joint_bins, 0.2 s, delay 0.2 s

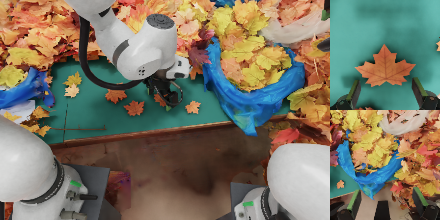R joints -4 -64 -6 -161 -3 126 -6, 347 -358 401, 49 -1 -87, 2 -100 2, 86. L joints -21 17 -13 -148 14 164 -5, 345 42 7, -1 0 -100, -64 -77 1, 86. Camera -119 -9 703, 52 3 -85, 11 -99 3

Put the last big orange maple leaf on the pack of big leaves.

128 128 128 128 128 128 128 255 128 128 128 128 128 128 128 255
